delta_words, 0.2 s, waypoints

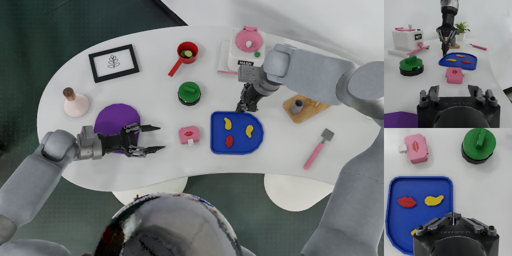R 145 1129 533, -29 96 0, 3 0 100, 4. L -97 1111 436, 92 31 25, 27 -4 -96, 63. Camera 1143, 0 92 39, 100 0 0

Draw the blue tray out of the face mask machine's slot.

R right 0 tipaway 0 close 4 L right 7 down 4 away 1 tipaway 1 cw 1 open 1
